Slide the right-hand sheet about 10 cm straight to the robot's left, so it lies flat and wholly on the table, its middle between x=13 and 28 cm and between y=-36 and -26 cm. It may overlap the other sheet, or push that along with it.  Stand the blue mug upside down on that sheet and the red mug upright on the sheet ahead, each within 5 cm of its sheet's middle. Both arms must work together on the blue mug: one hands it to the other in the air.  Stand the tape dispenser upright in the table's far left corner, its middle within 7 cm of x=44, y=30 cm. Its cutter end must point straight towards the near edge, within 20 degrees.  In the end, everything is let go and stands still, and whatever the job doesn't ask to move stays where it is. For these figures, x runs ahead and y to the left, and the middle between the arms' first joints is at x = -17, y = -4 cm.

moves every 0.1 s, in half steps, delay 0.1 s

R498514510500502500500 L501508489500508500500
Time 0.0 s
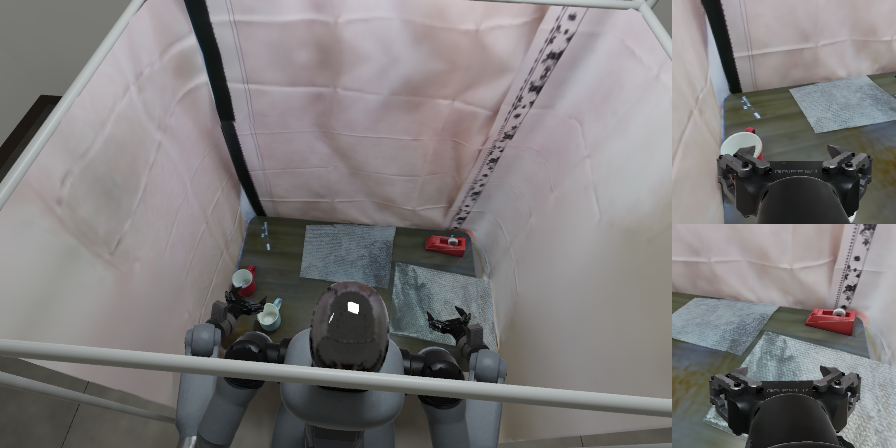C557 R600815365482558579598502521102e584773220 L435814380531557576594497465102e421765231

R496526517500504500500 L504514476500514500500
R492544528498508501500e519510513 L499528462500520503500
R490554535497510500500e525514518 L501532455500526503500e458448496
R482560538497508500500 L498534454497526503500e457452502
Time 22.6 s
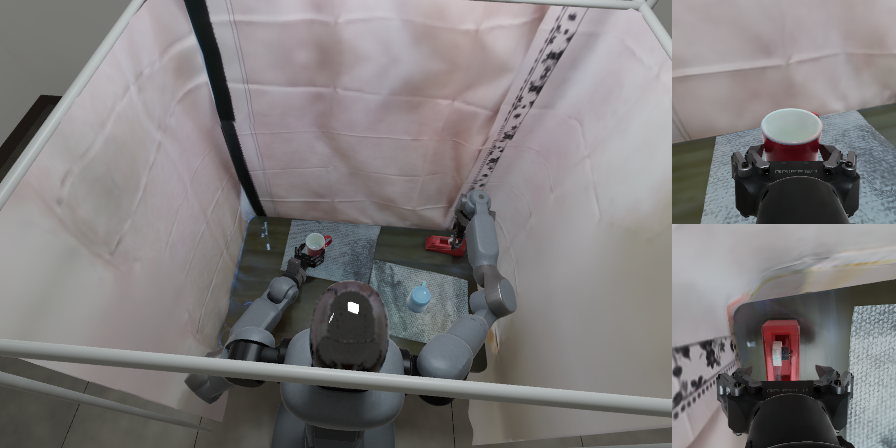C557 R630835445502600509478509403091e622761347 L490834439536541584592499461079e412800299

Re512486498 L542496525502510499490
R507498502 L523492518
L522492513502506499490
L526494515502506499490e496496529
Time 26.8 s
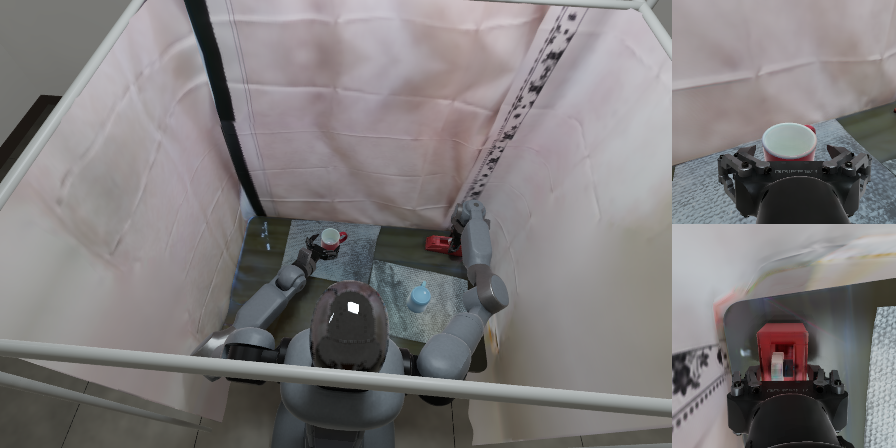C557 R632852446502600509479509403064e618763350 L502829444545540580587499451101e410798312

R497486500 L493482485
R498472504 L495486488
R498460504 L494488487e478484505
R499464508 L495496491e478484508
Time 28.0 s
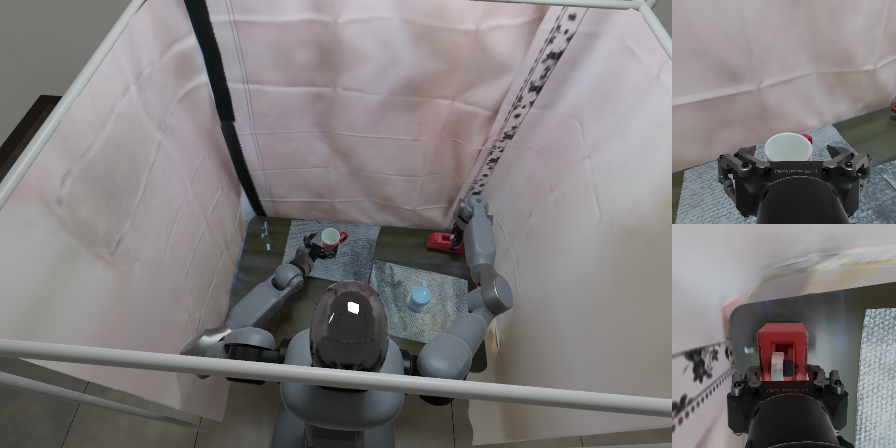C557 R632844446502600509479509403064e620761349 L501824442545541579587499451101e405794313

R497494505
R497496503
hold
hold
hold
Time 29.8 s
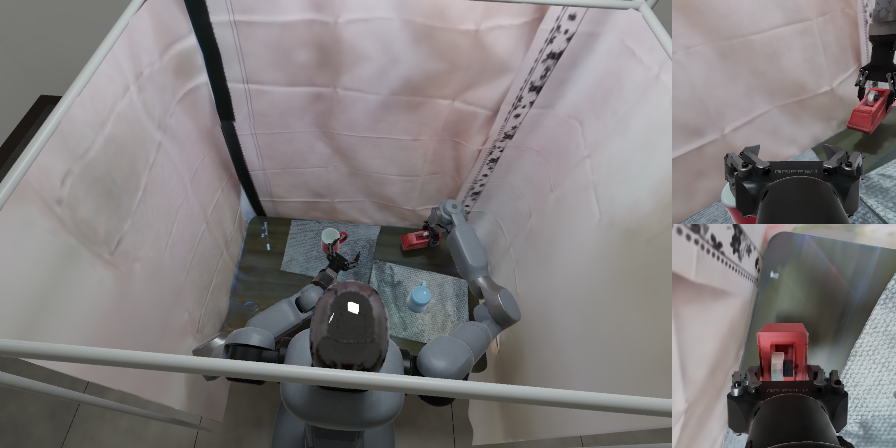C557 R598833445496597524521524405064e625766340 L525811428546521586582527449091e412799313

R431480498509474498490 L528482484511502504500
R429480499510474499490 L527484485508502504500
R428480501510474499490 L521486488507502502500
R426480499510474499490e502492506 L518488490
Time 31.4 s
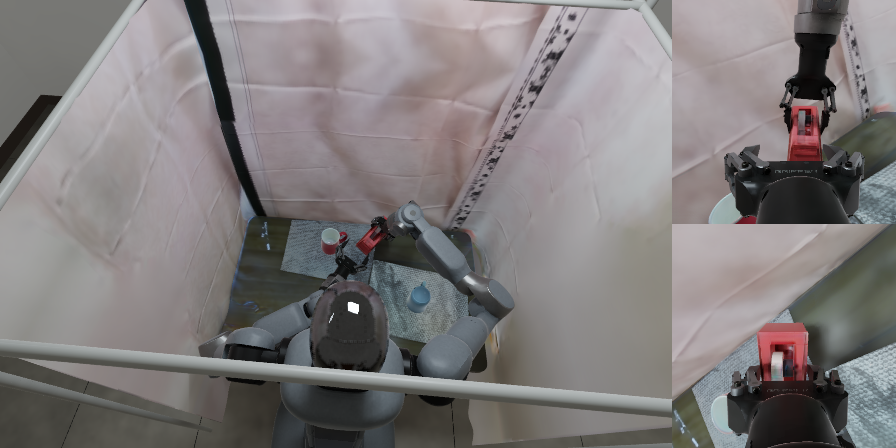C557 R548819443478590536573540444064e621764346 L531807424547516587580532450090e414800315

R473490502504492502490
R473492502504492502490
R478492502504492499490e499486508
R480494501503492500490e501484510
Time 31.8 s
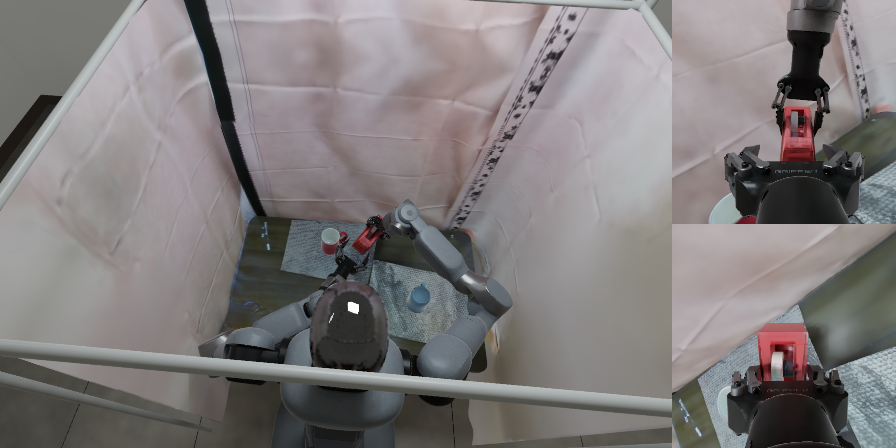C557 R543818443476590537575541449064e621763347 L531807424547516587580532450090e414800315

R483492501503494500490
R488496502
R486494502503496500490 Le495494509
R483494501503494500490 Le495494509
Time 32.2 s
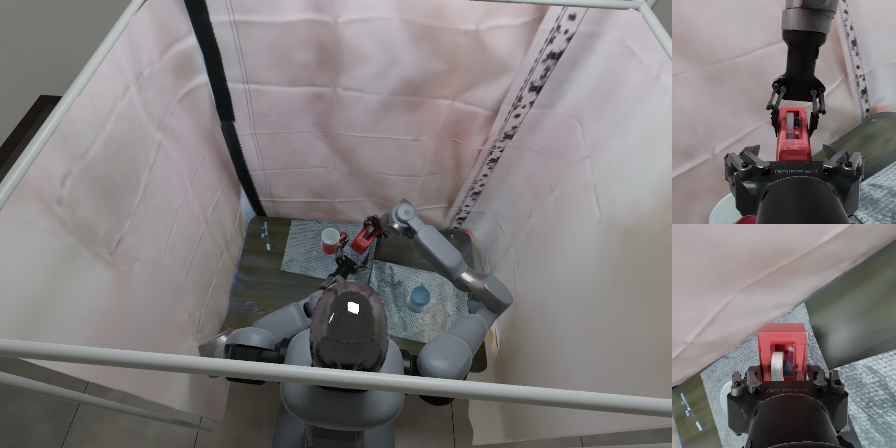C557 R541817443475589537577542452064e620762349 L531807424547516587581532450090e414800316

R484494503503494500490
R488496502
R494498502
R497498503
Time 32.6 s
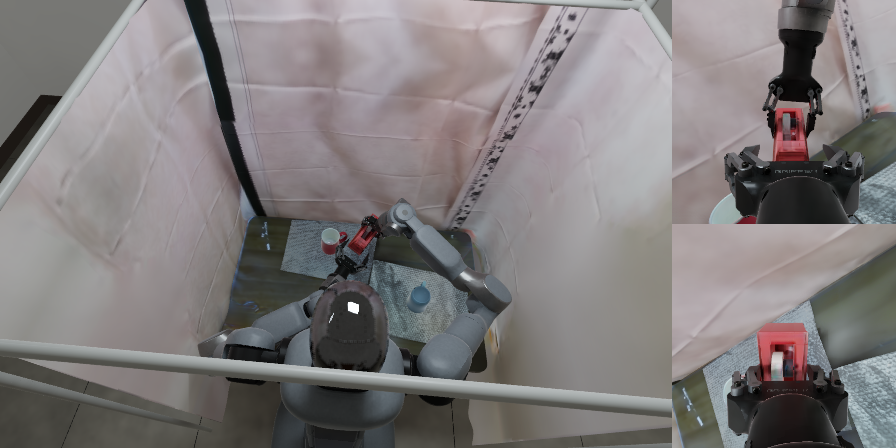C557 R539816443474589537578542454064e620762349 L531807424547516587580532450090e414799317

R497498503
R497498503
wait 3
L505504509
L510510521
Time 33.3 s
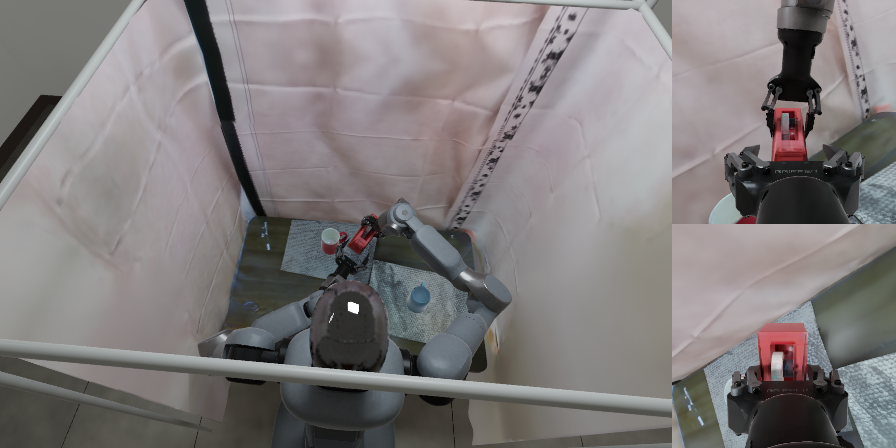C557 R539816443474589537578542454064e620762349 L531807425547516587580532450090e414799317

L513518531
L514524535
L514522535
L513522534
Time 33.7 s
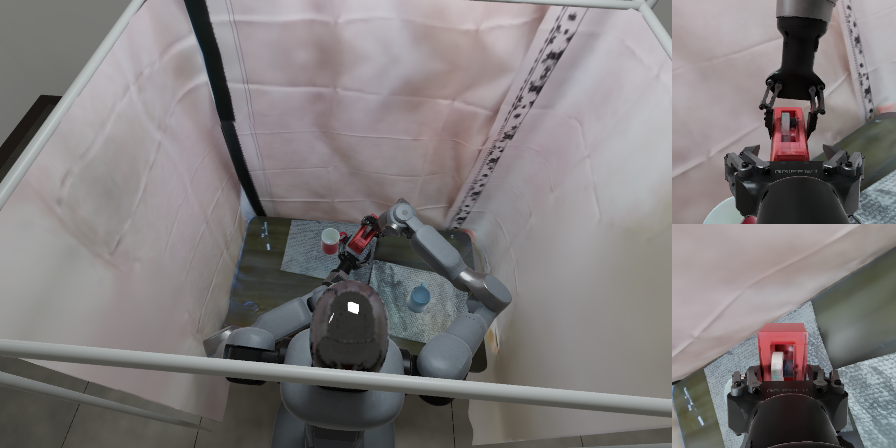C557 R539816443474589537578542454064e620762349 L534810431547516587580532450090e418800320

L507514520
L506514516
L510512518
L507510515
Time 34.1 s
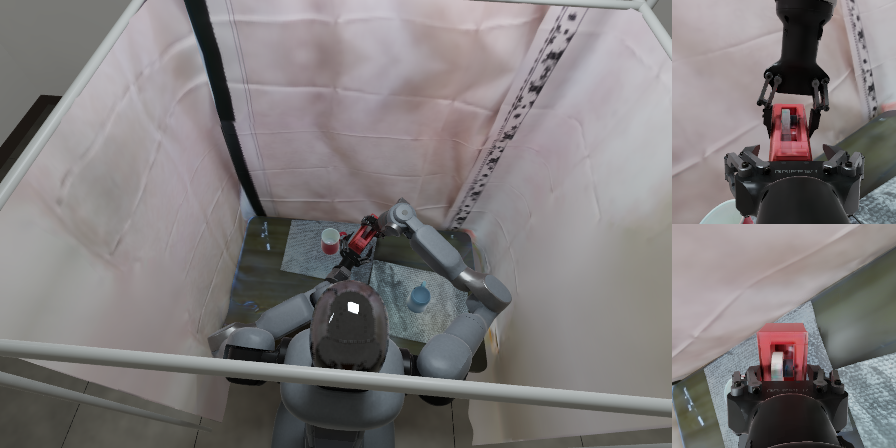C557 R539816443474589537578542454064e620762349 L536812436547516587581532450090e420801323

L505510512
L505510512
L506510513
L504508507
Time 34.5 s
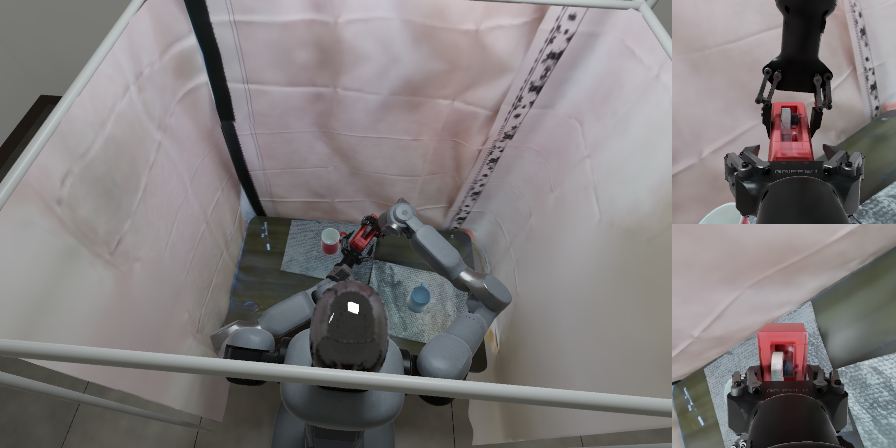C557 R539816443474589537578542454064e620762349 L537813438547516587581532450090e422801325

L505508506
L506508508
L504506507
L502506506501500502460
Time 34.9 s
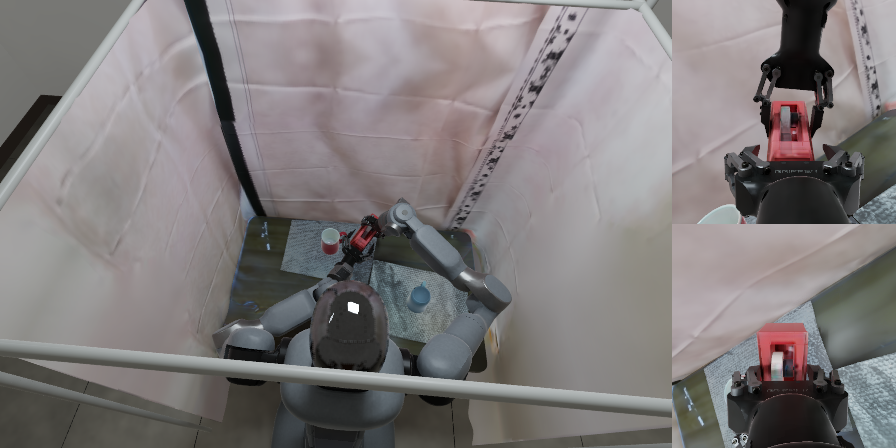C557 R539816443474589537578542454064e620762349 L537814439547516587580532450090e423801325

L504504505500500500460
L503504503500500500460
L503502500500502500460
L503502500500502500460
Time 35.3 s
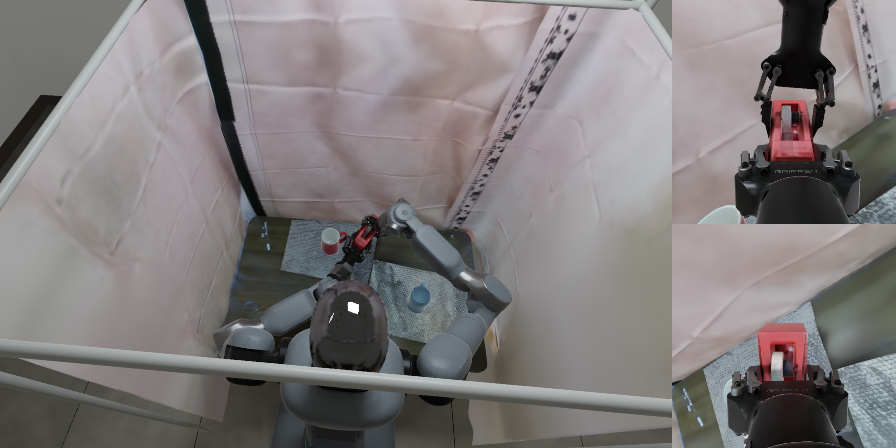C557 R539816443474589537578542454064e620762349 L537814440547515587580533451062e423801326

L503502500500500500460
hold
R499500498500500500527
R496500498500500500527
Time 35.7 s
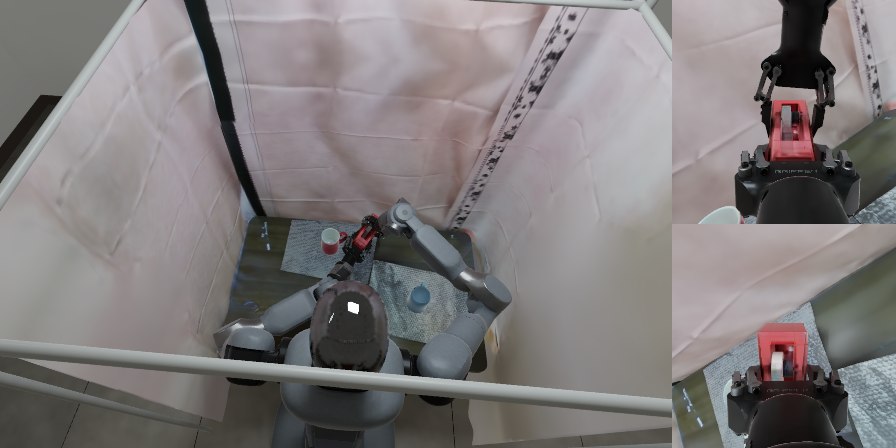C557 R539816443474589538578542454066e620762349 L538815440547515587580533450062e424801326

R499500498500500500524
R507506499499500498508 L500490503
R507506499 L498490504
R507506499 L497490503
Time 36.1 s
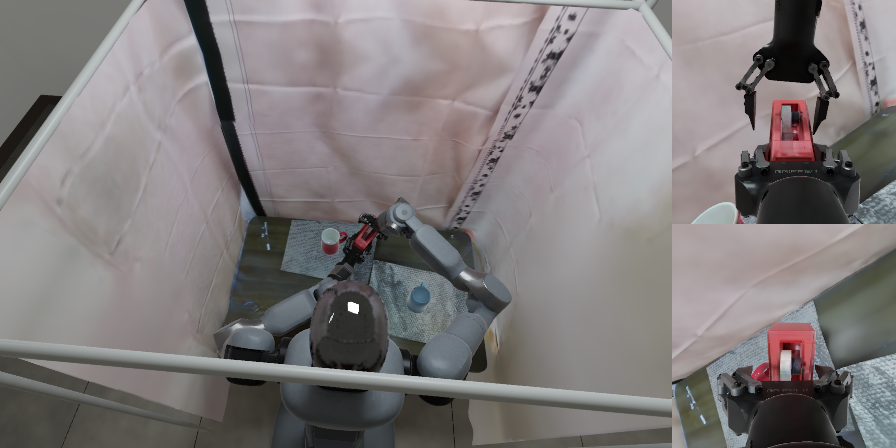C557 R538815443473589538578543455090e620762349 L538816440547517586580533450062e424802326

R504504499 L498490501
R504504499 L498494501
R507476489
R512448480 L498500501499498498490
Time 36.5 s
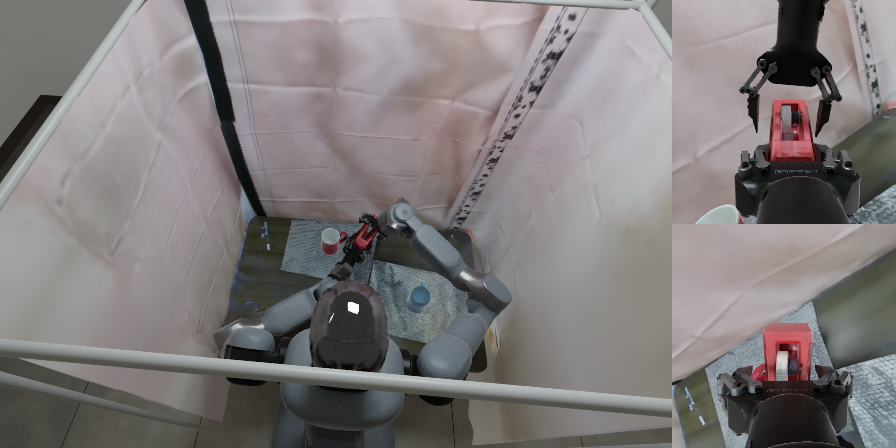C557 R540815442474589536578541454090e621761349 L538815440547516587580533450062e423801326

R513426478 L488500502
R516426476 L478502502497498500490
R517434473 L473504502
R524454467507500505500 L454504504496494498490
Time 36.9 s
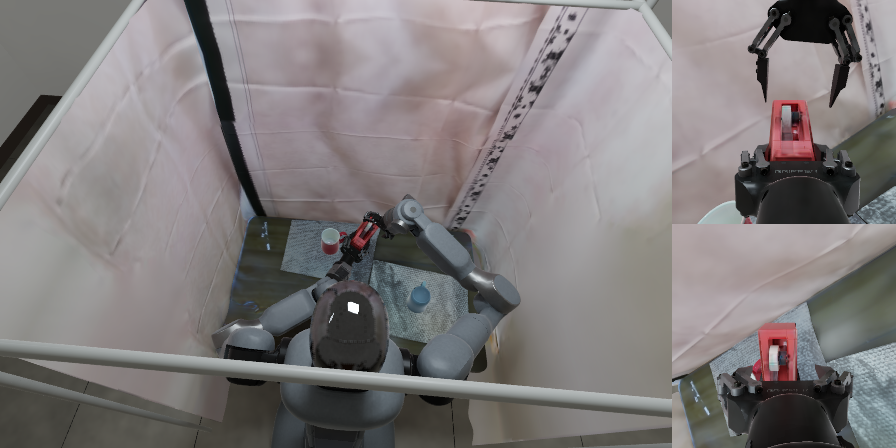C557 R543802437474589537578542454090e626757345 L534815441546516587581532451062e421801324

R532474460509500508500 L437504506495490494490
R537488454508500506500 L430500509495490494490
R531490459508498506500e548488436 L431500508495490494490
R528494461509498508500 L431500508495490494490e478498464
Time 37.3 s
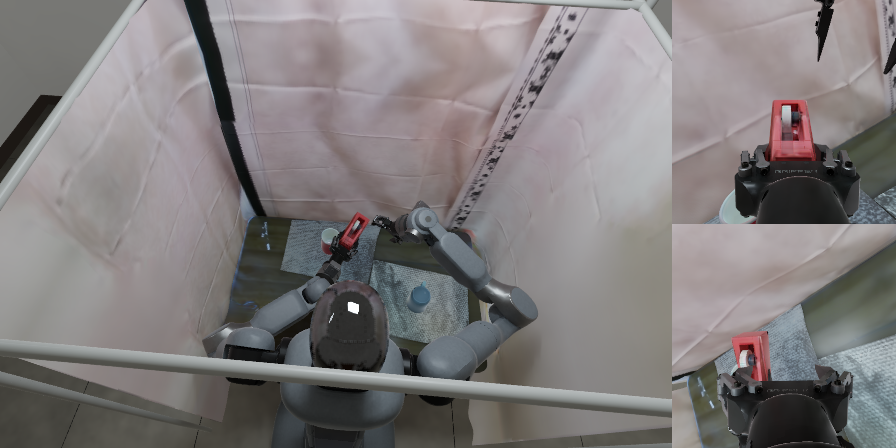C557 R550798429469585542576548457090e635755335 L520816442540518590586527456062e416799320

R530498462509498508500 L431502508495490494490e480498464
R526500465505498506500 L428504508495490494490
R521498472504500505500 L428502508493490495490
R516496476 L430502506493490495490
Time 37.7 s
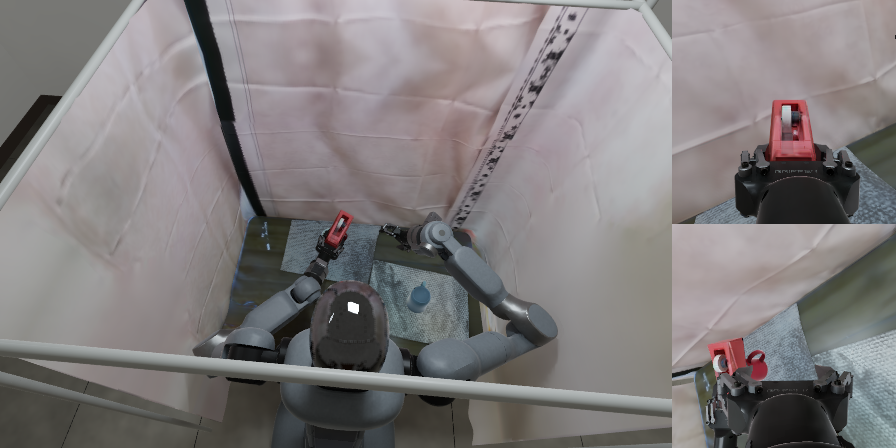C557 R555798423466582545574553459090e642753324 L507816444535520591589522461062e411798314

R515496477505500503500e512506461 L431500508496490495490
R512496483505498503500e510510463 L428504508496490495490
R509498482504498505500 L428504508495490494490e483492470
R504496492 L428504508495490494490e487494469
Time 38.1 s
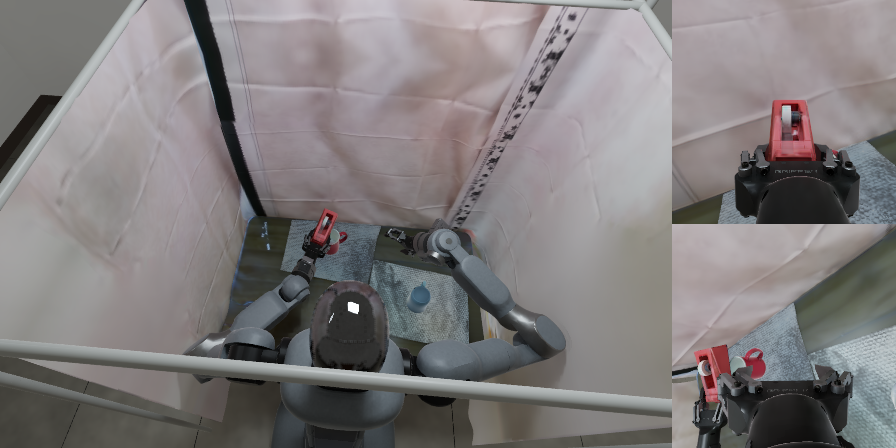C557 R559798419464580548573556461090e644753316 L491817446528522593593517467062e405795309

L430508509495490494490
R494498499 L430512509493490495490
R496496501 L428516508493490495490
R497496500 L428522508495488497490
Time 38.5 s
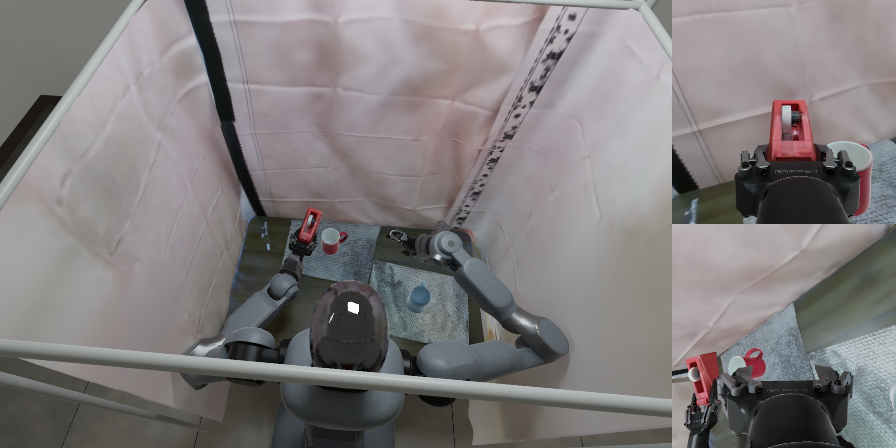C557 R559798418464580548573557461090e645753314 L476819448523525594596512474062e402793305

Re493518501 L430528506493488495490
Re493520501 L431532508493490495490
L430534509493490495490e500500479
L433538507493488495490e508506478
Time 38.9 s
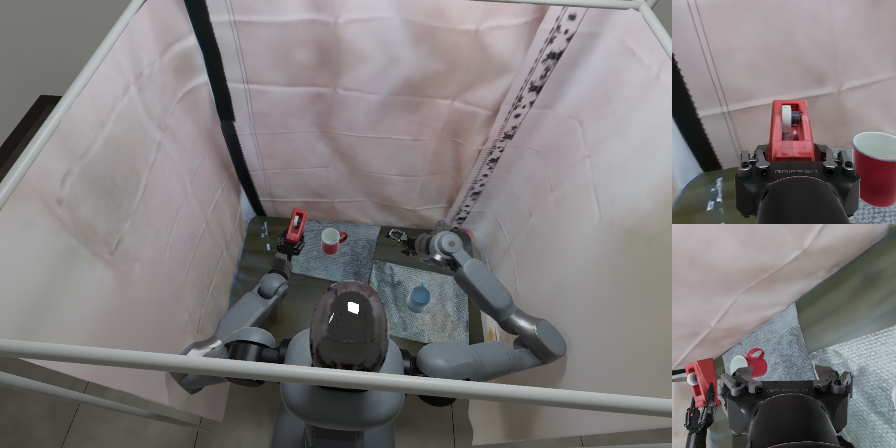C557 R559797418463579548572557462090e644755314 L463824450517528595598508481062e400792301

L434544505493488495490
L437546506493490495490
L437546506493488495490
Re493518501 L441544505493490495490
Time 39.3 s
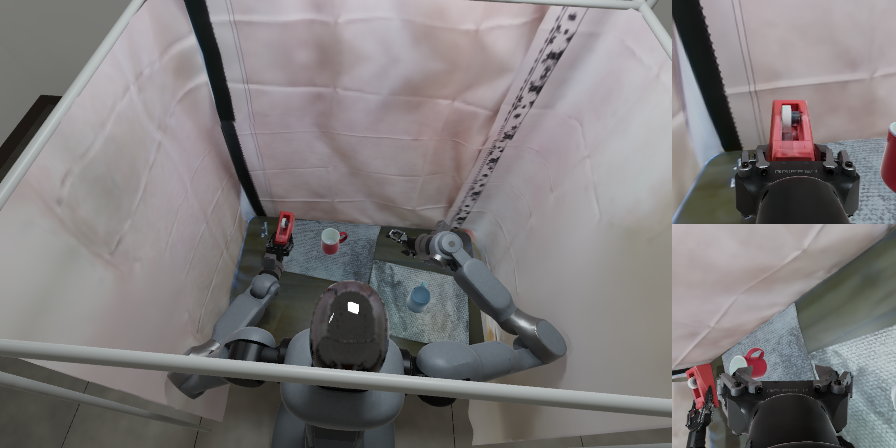C557 R559797418463579548573557461090e644756314 L450832451510531595599504488062e401792299

Re491518502 L449544504495492494490
L454542504496492495490
L460544502495492497490
L470542502496494498490
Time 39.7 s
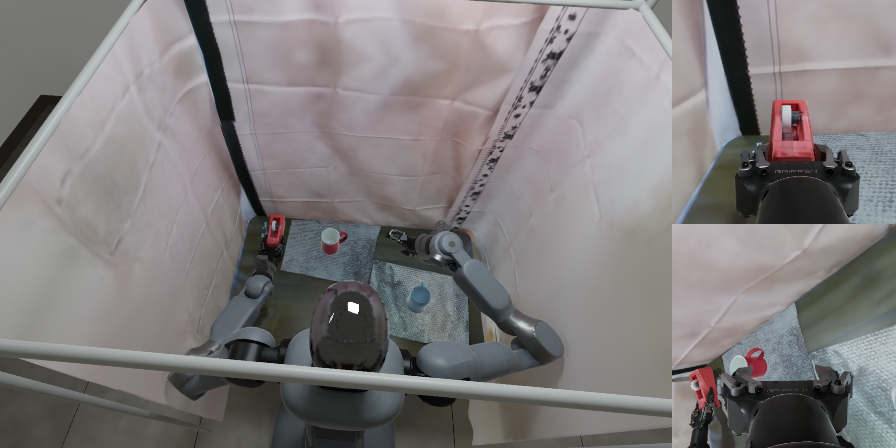C557 R559797418463579548573557462090e644757314 L442840452506534594600500494062e402793298

L476538502e516512497
L484534503e514512498
L487534500
Re494514502 L490528501
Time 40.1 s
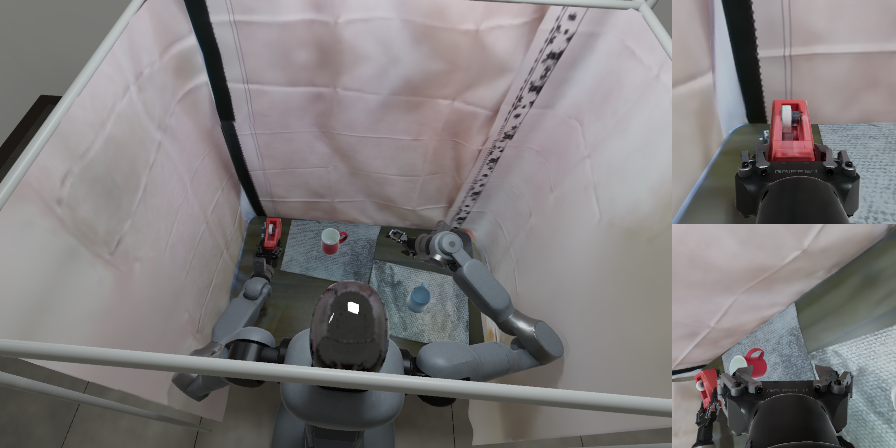C557 R559797418463579548573557462090e643758314 L438846452504534594600500496062e404795298

Re494514502 L497524500
L500516500
L500512500
L501506502499500498529
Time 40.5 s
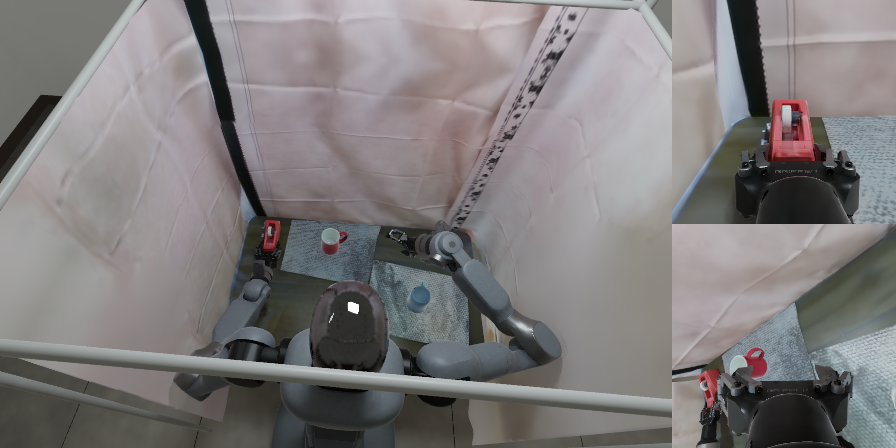C557 R559797418463579548573557462090e643759314 L437849452504534594600500496062e404795298

L502506499499500498529
L501494489499500498525
L499488477497500500509
L497472466
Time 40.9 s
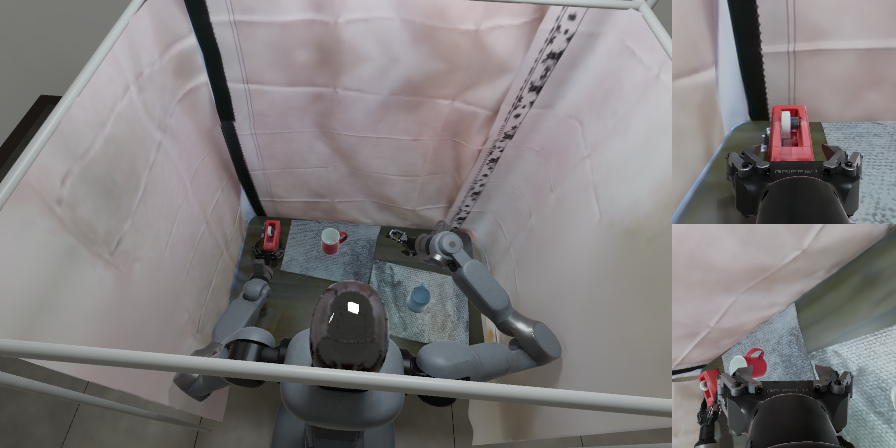C557 R559797418463579548573557462090e643759314 L437846451504533594600499496089e403794296

L499462459
L503474469
Re494510502 L504482476
Re494512502 L499486474
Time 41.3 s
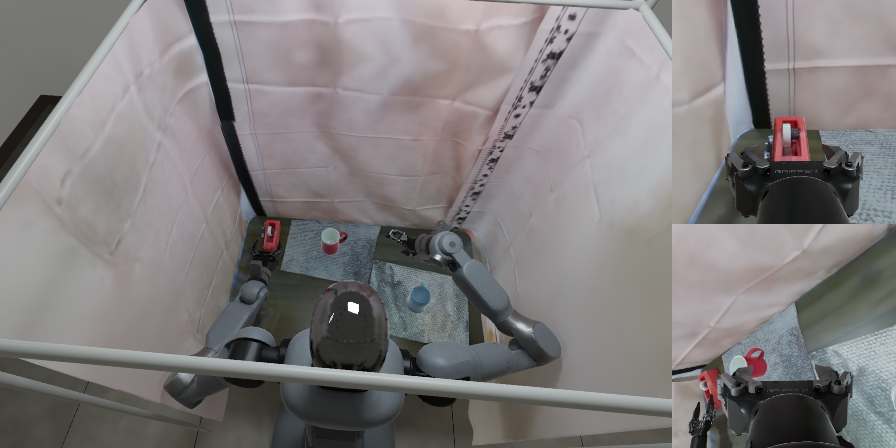C557 R559797418463580548573557462090e643759314 L437837446504532594600499496089e399791291

L499486474
L502492477
L500498482
L500500484e500498484
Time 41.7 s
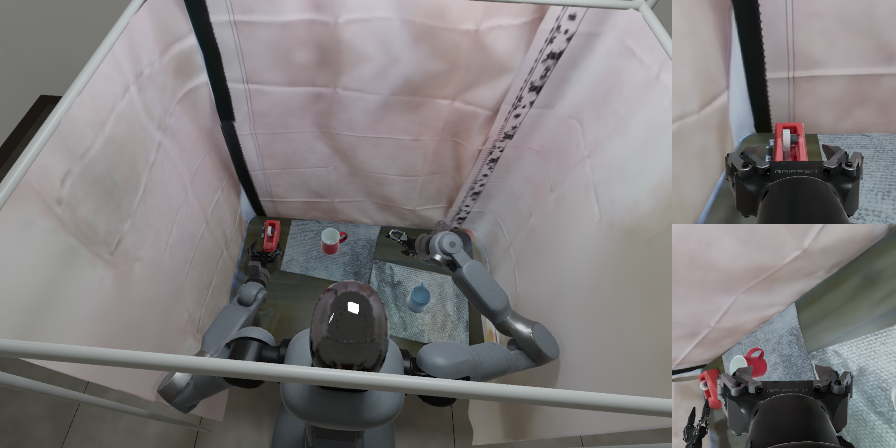C557 R559797418463579548573557462090e642760314 L437832443504532595600499496089e397789289

L498504486e501500486
L501504486
L501506486
L498506486
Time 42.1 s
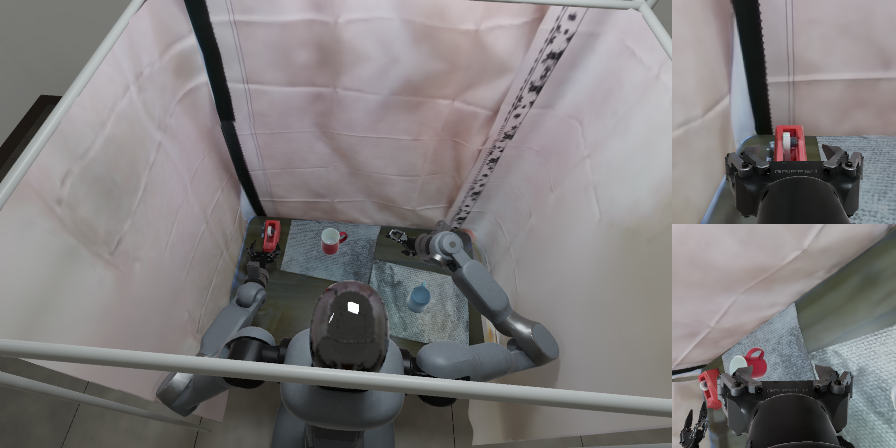C557 R559797418463579548573557462090e642761314 L437830441504532595600499496089e397788287

L498506486
L499510490
L501514492
L499516493
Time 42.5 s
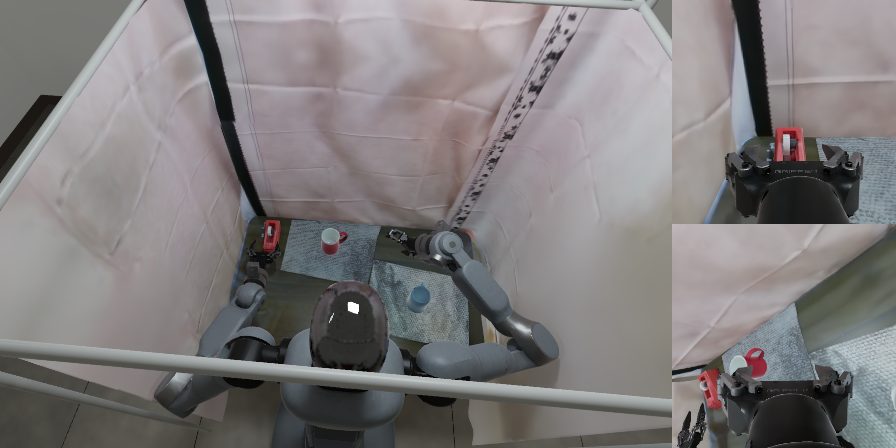C557 R559797418463579548573557462090e642761314 L437829440504532595600499496089e397787286

L499516493
L499516493
L499516493
L499512496
L499510496
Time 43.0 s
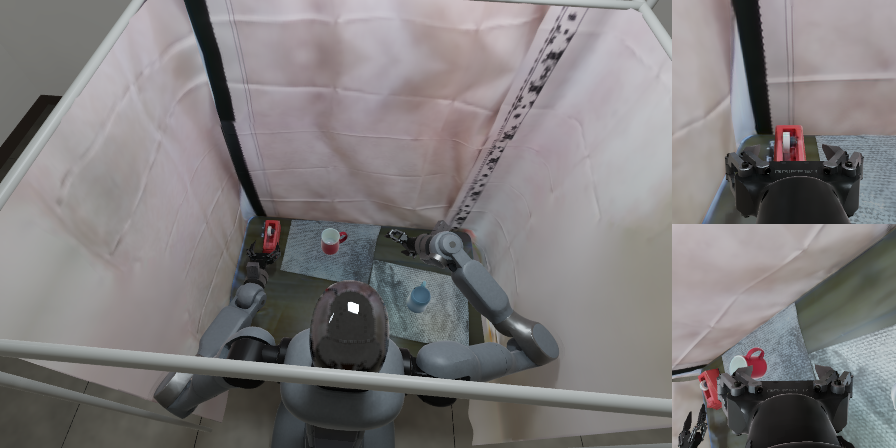C557 R559797418463579548573557462090e642761314 L437830440504533594600499496089e396787286

L500508497
L502504499
hold
hold
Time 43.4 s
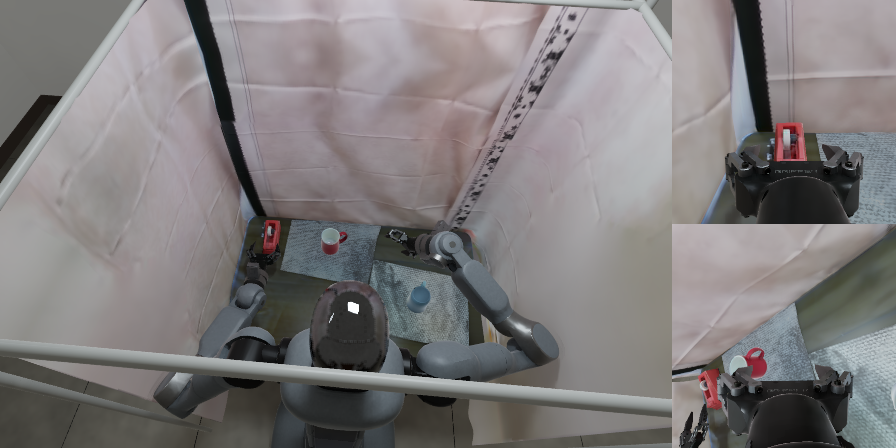C557 R559797418463579548573557462090e642761314 L437831440504534594600499496089e396787286

hold
hold
hold
hold
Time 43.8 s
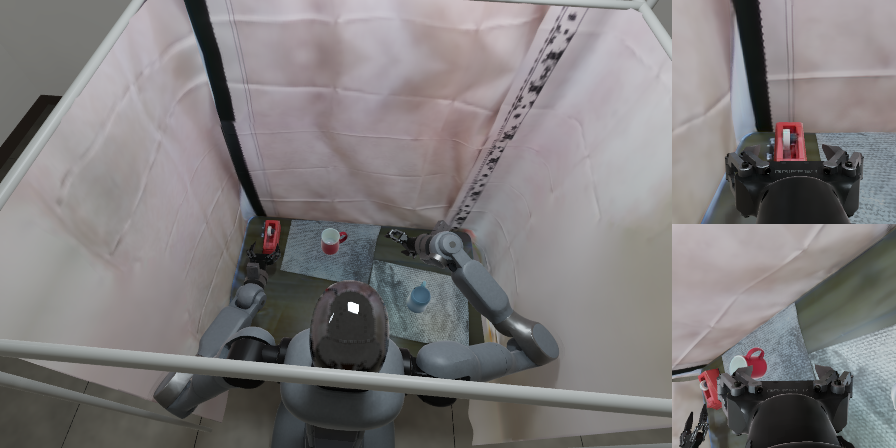C557 R559797418463579548573557462090e642761314 L437831439504534594600499496089e396787286

hold
hold
hold
hold
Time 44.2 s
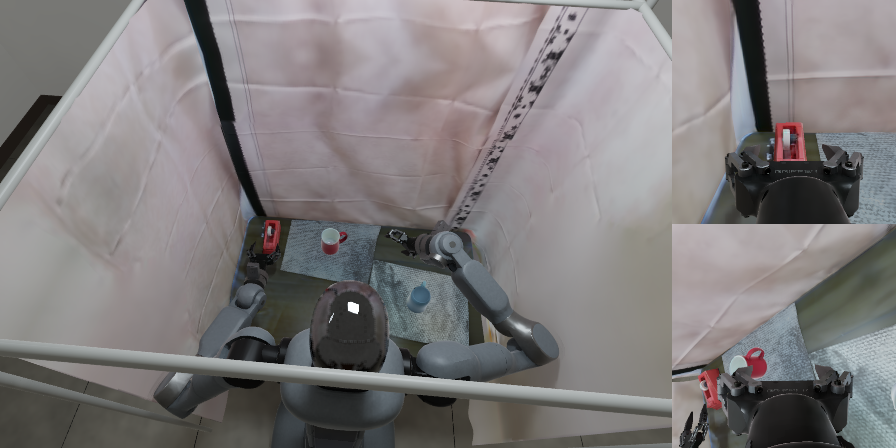C557 R559797418463579548573557462090e642761314 L437831440504534594600499496089e396787286

hold
hold
hold
